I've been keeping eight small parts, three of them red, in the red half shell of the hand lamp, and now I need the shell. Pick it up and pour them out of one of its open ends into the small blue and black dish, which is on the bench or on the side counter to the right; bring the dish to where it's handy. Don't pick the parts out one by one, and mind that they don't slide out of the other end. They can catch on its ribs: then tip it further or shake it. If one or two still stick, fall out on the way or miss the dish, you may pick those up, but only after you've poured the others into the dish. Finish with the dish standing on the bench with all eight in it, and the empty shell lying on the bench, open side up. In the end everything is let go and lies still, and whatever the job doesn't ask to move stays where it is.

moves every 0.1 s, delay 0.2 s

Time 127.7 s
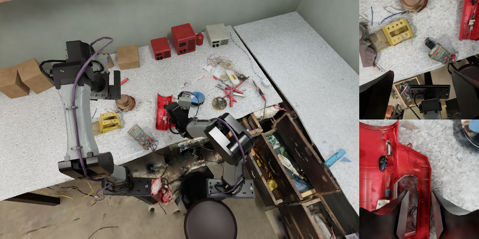C563 R492723373491559580598522496035 L429653353501588548600500497087

R503514491495499498483
R503514491495499498483
R503515491495499498483
R503515491495499498490
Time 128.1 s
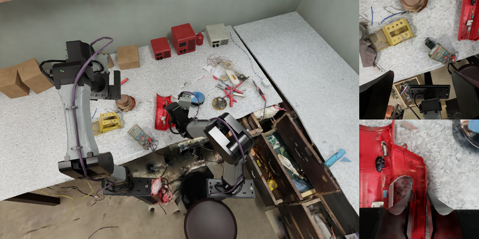C563 R493723373491559580598522495019 L429653353501588548600500497087

R500494494497499499490
R498474498498499500490
R498462497
R499451497
R500443498501502503490
R501439498503504503490
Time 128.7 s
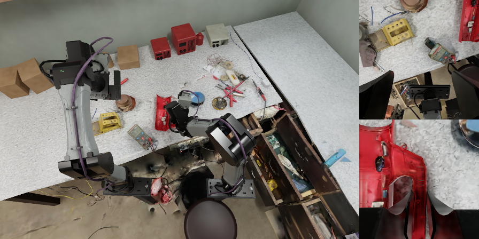C563 R493721371492562578598519495019 L429653353501588548600500497087

R507444492502508501490
R513449486501511499490
R524460481500516496490
R531467478499519494490
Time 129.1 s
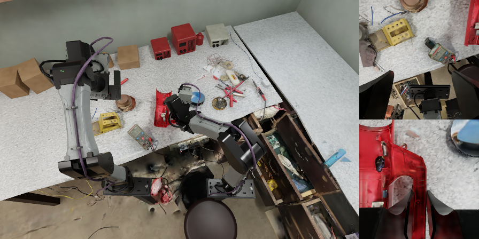C563 R494709370494563578598518493019 L429653353501588548600500497087

R537473477499522493490
R540474477500523493490
R540476478501522493490
R538478480502521493490
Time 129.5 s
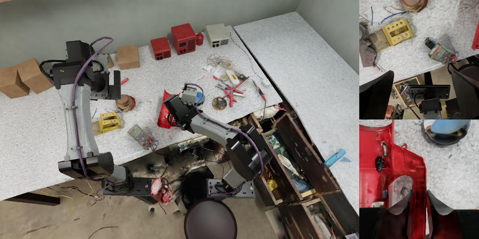C563 R501705365507566575598511481019 L429653353501588548600500497087

R528479487503516495490
R523483490504512496490
R520486492504508498490
R519488493504507498490
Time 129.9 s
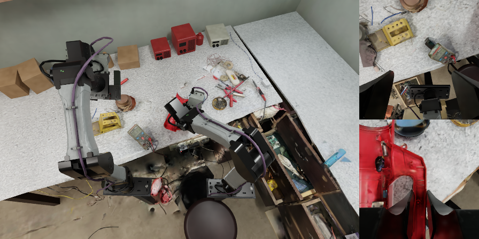C563 R512705359525568568593501465019 L429653353501588548600500497087

R520491492504506498490
R519493492503506497490
R519493493503506497490
R516490496504506498490
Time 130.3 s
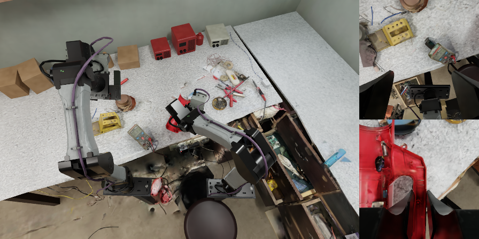C563 R515706356529569567592499462019 L429653353501588548600500497087

R515491496505505499490
R515492497505504499490
R514493498505503500490
R511490501506503500490
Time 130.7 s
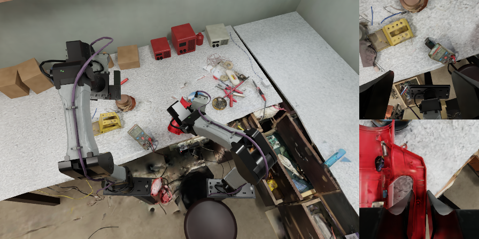C563 R517708355530569565592497461019 L429653353501588548600500497087

R507488502506503500490
R505487502506502500490
R506487502505502500490
R506487502505502500490
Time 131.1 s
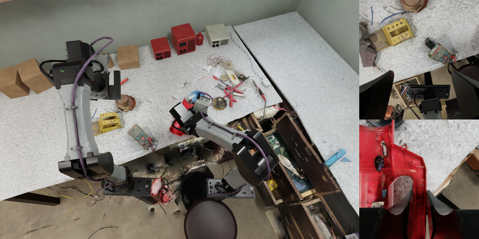C563 R519710354531569565591497460019 L429653353501588548600500497087

R506487502505502500490
R506487502505502500490
R505487502505502500490
R506487502505502500490
R506487501505502500490
R505487501505502500490
R506487501505502499490
R505487501505502499490
R505486501505502499490
R507476502505503499490
R509466503505503499490
R511462506506504500490
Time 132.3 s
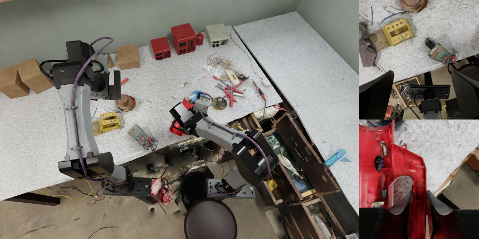C563 R519710354531569565591497459019 L429653353501588548600500497087

R512461510507504501490
R513470511508503502490
R512479511507502502490
R507486508505501502490
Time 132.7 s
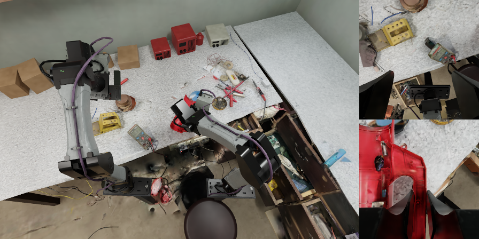C563 R521705356532569566590499457019 L429653353501588548600500497087

R503491504504500502490
R500495500502499501490
R501498498501499501490
R501499498500500501490
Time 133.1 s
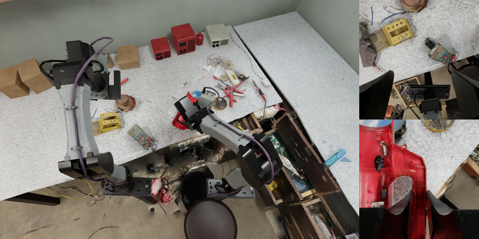C563 R523704358532568566590500456019 L429653353501588548600500497087

R501500497500500501490
R501499498
R502498499
R501496500
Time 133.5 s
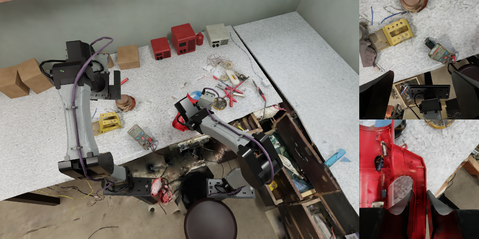C563 R522705357531569565590500457019 L429653353501588548600500497087

R501495501
R501495501
R501495501
R501495501
R501495501
R501495501
R501495501
R501495501
R501495501
R501495501
R501496501
R502492504499500500490
R502490507497500499490
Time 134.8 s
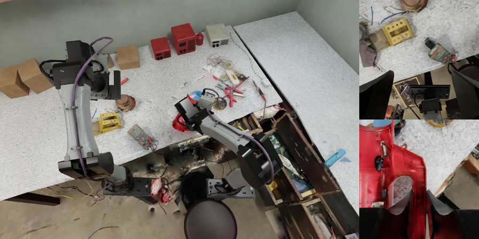C563 R522706357531570565590500457019 L429653353501588548600500497087

R503490506494500500490
R502493503490499501490
R502500498488498501490
R501505495486497500490
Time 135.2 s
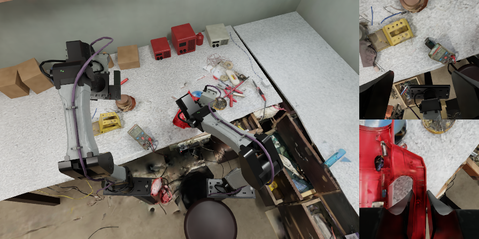C563 R523701360531569565589502455019 L429653353501588548600500497087

R499505495487497500490
R498504496488497501490
R498503497489497501490
R499503497489497501490
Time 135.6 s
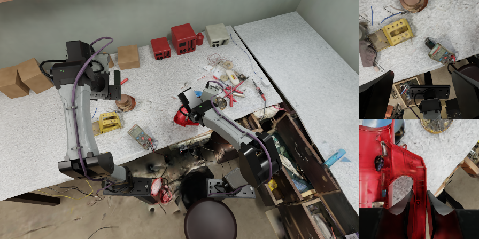C563 R524700360530574560589501454019 L429653353501588548600500497087

R499503497488497502490
R499503497488497502490
R498503497488497502490
R497503496488497502490
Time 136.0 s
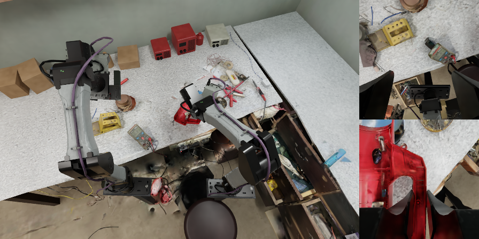C563 R525699361529577557589501454019 L429653353501588548600500497087

R498503496489497502490
R498503496489497502490
R499503496489497502490
R498503497488496502490
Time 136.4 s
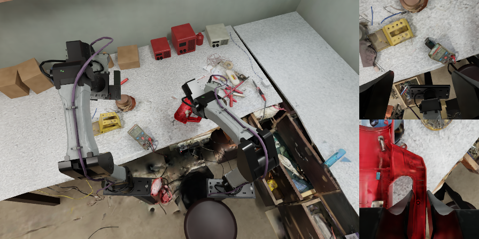C563 R525697361527581553589501454019 L429653353501588548600500497087

R498504496488496502490
R498503496488497502490
R498503495488497502490
R498503496488497502490
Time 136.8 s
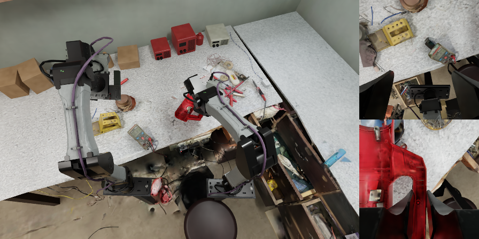C563 R526696362525584549589500454019 L429653353501588548600500497087

R499502496486497504490
R499501497484497505490
R500501497482496506490
R499502496482496506490
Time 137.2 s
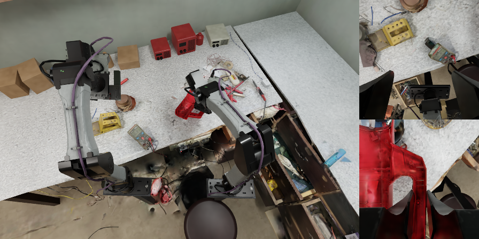C563 R526694364523587544589500454019 L429653353501588548600500497087

R498503494481495507490
R498504493481495507490
R497505493482496507490
R496507492484496506490
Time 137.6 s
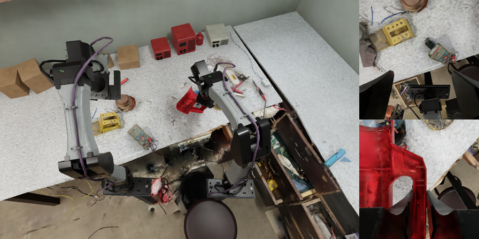C563 R527692367518591537588501453019 L429653353501588548600500497087

R495508489487496505490
R495508488489496504490
R495508489490496503490
R495507490491496503490
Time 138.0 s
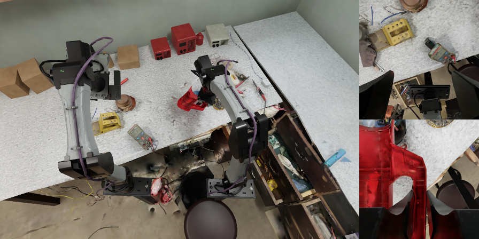C563 R527691368514594530589501454019 L429653353501588548600500497087

R496507491492497502490
R496507492492497502490
R496507492492497502490
R496507492492497502490
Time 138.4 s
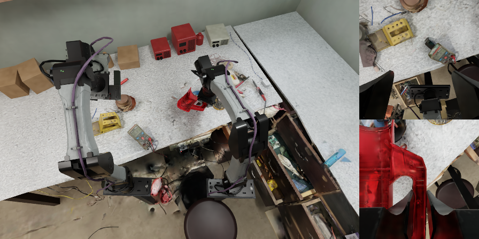C563 R527692368513595529589501454019 L429653353501588548600500497087

R496507492492497502490
R496507492492498502490
R496507492492498502490
R497506493493498502490
R497504494495498502490
R498504495495498501490
R498504495495498501490
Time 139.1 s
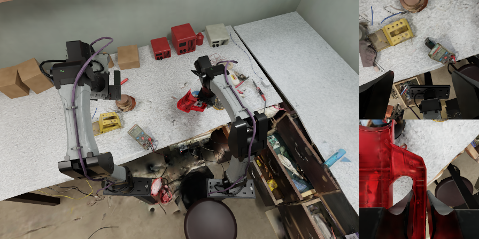C563 R527692367513595527589501455019 L429653353501588548600500497087

R498504495495498501490
R498504495495498501490
R497504495495499501490
R497504495496499501490
R498503496496499501490
R498503496497499501490
R498503496497499501490
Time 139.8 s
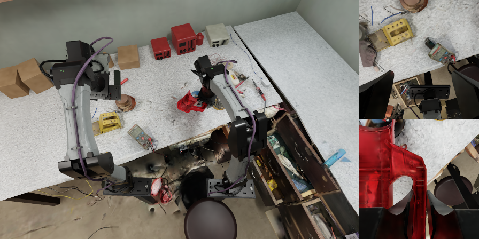C563 R527693367513596526590500456019 L429653353501588548600500497087

R498503496497499501490
R498503496497499501490
R498503496497499501490
R499503497497499501490
R499503498
R500502499
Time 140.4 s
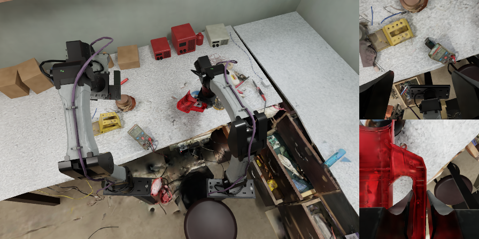C563 R527693366512596525590500456019 L429653353501588548600500497087

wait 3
R496495500507501499490
R493491501514502498490
R491491496520502495490
R491488494526503493490
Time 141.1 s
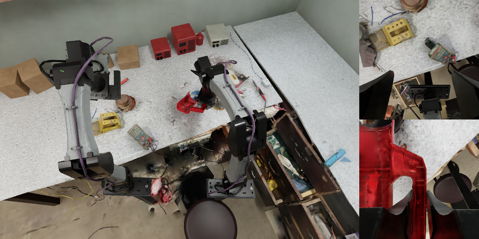C563 R526694365512597523590500457019 L429653353501588548600500497087

R485489501531501494490
R481493510533500496490
R473500522533496499490
R467504531532492502490
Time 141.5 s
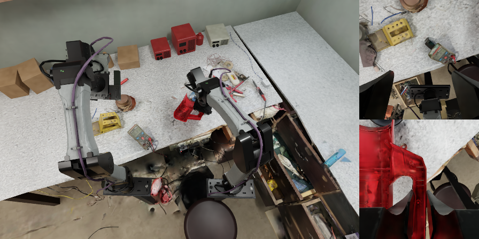C563 R523694359515592536592500460019 L429653353501588548600500497087

R474498531527495503490
R473499532525494504490
R471502532524493504490
R471507527522492503490
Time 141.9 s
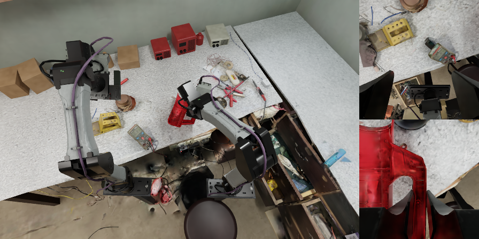C563 R515700362512582556595506471019 L429653353501588548600500497087

R467511527522490503490
R463513529524490503490
R469509526521492503490
R472510524520493504490
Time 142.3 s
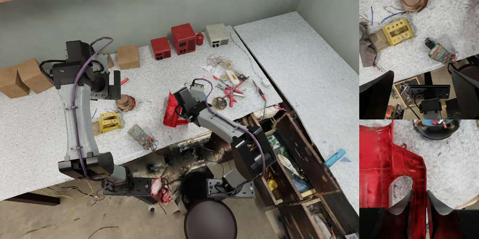C563 R508705365504575566597512480019 L429653353501588548600500497087

R476509523519495506490
R481506519517497505490
R486508514514498504490
R490505513512500505490
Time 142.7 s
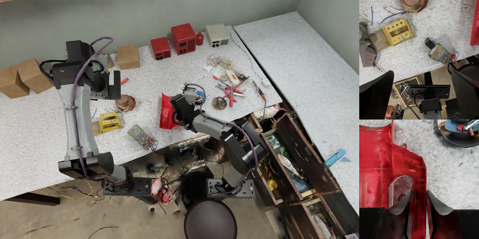C563 R500715369496567574599514492019 L429653353501588548600500497087

R493506512511501504490
R495505509509501504490
R496503508508502503490
R497501508507502503490
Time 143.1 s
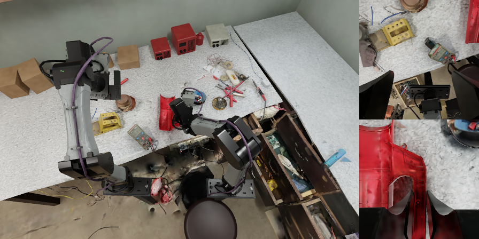C563 R498720371493564576599516495019 L429653353501588548600500497087

R498503507506502503490
R500502506506502502490
R501504505505502502490
R502506504504502501490
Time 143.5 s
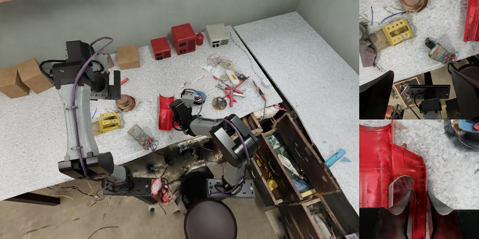C563 R497722372492563577598517496019 L429653353501588548600500497087

R502508503503502501490
R503507502503502501490
R503506501
R504505500
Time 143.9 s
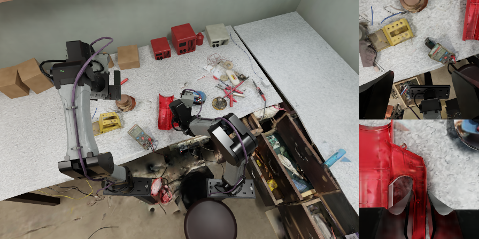C563 R496722373492562578598518496019 L429653353501588548600500497087

R504505499
R505504499
R505504499
R505505499
R504504499
R505504499
R505504499
R505505499
R505505499
R504504499
R505506499504502500526
R505508499505503499526
R505508499505503499522
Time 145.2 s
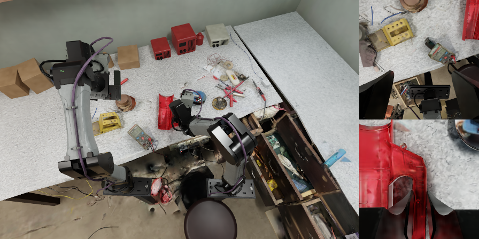C563 R496723374492561579598519496019 L429653353501588548600500497087

R506509498504503498500
R503485497504503500500
R499461496505503502500
R501445490504503502500
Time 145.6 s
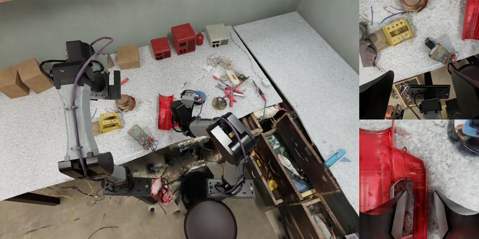C563 R496723375491559581598520496043 L429653353501588548600500497087

R501431489506503504500
R512442484505503503510
R526464476501504500510
R533483471497504497507
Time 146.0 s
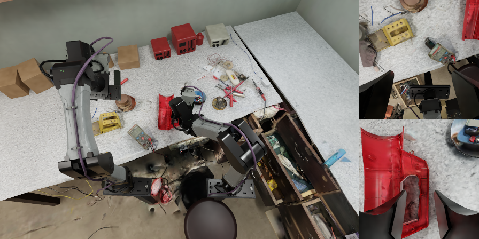C563 R496712372491558581598520497043 L429653353501588548600500497087

R538490468497503497515
R539490467498502497515
R537487469499502499509
R532485471500500500514
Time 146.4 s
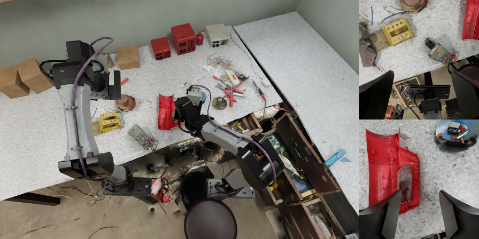C563 R504701364492559580598519496063 L429653353501588548600500497087

R527488474500500500514
R523493477500499499509
R519496481
R516498484
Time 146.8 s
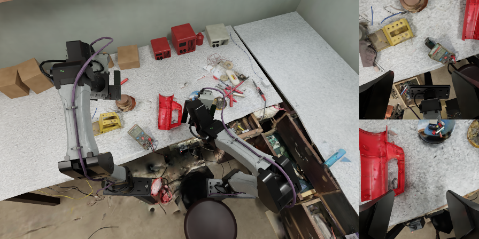C563 R513696357493559581598520494080 L429653353501588548600500497087

R512499488
R509498490500500500507
R508498491500500500507
R508497492
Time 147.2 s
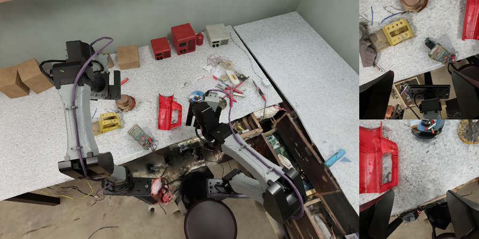C563 R519693353493560580598518495082 L429653353501588548600500497087

R508494493
R507493494
R506494495502499502500
R504495496
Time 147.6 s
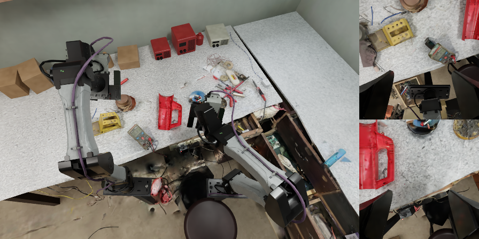C563 R521693350494562579598517494087 L429653353501588548600500497087

R502496498503500502500
R500496499503500501500
R500496500504500501500
R500496500504500502500
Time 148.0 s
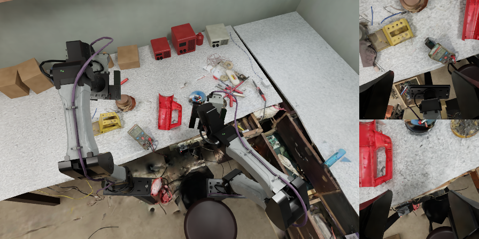C563 R522693349494562578598517494087 L429653353501588548600500497087

R500495501504500502500
R499496501504500502500
R499496501504500502500
R499496501504500502500
R499496501504500502500
R499496501504500502500
R499497501503500502500
R499497502503500501500
R498497503
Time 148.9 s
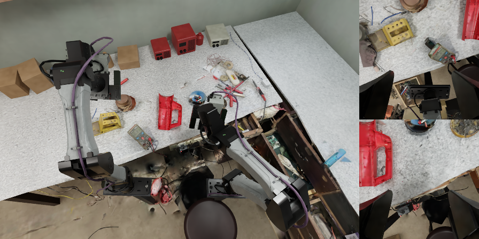C563 R523693349493562578598518494087 L429653353501588548600500497087

R498497503
R499497503
R499497503
R499497503
R499497503
R499497503
R499497503
R500497503
R500497503
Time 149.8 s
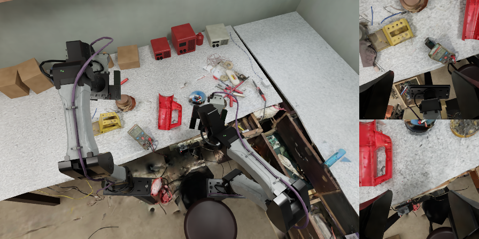C563 R523693349493562578598518494087 L429653353501588548600500497087

R500497503
R500497503
